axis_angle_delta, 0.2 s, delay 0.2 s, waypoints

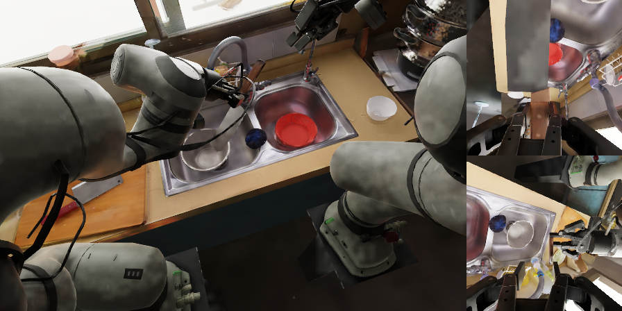R 373 -242 414, 5 71 -71, -27 69 67, 44. L 368 -87 302, 24 -66 -71, 94 34 0, 28. Camera -127 33 831, 51 -7 -86, -29 -95 -9

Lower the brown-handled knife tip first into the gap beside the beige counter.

right position: 0.2 1.4 0.9; rotation: 0.71 -0.15 -0.69 3.1; gripper: 4.4
left position: 0.1 0.1 0.1; rotation: 0.04 0.64 -0.77 0.3; gripper: 0.0
